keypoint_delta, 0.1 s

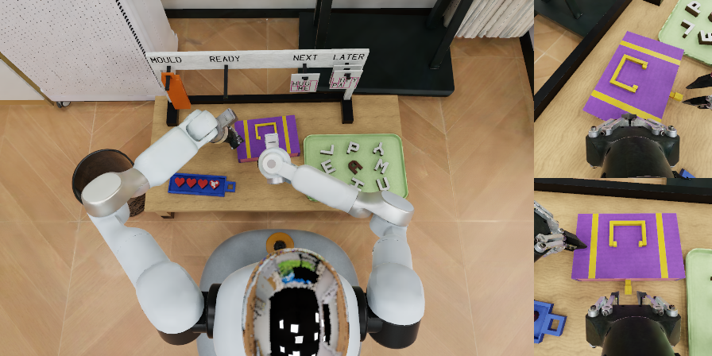R 2 1308 463, -4 94 34, 99 0 11, 32. L -98 1304 547, 36 90 23, 52 1 -86, 0. Camera 1584, -1 96 29, 100 1 0

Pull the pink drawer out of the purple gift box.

R500510503504500501495500500 L501508501501499498501500498
